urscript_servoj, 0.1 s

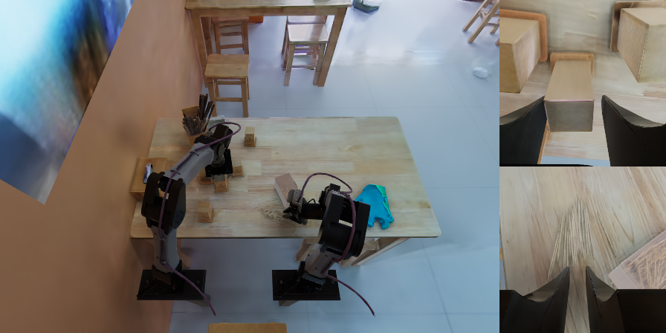R joints -20 97 40 -45 -64 -105, 241 -172 33, 22 87 -43, 97 -24 2, 16. L joints -21 115 93 -53 -7 -29, 385 83 76, 28 3 -96, 15 -99 1, 53. Camera -126 -45 990, 52 1 -86, 0 -100 -1
servoj([-0.3548, 1.6928, 0.6959, -0.7868, -1.1117, -1.8292]) # right
rq_move(208) # right
servoj([-0.3738, 2.0133, 1.6147, -0.9240, -0.1283, -0.5082]) # left
rq_move(99) # left

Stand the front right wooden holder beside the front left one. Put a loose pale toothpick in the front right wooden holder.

servoj([-0.3402, 1.7068, 0.6738, -0.7733, -1.1351, -1.8083]) # right
rq_move(211) # right
servoj([-0.3693, 2.0296, 1.5571, -0.8852, -0.1177, -0.4971]) # left
rq_move(103) # left
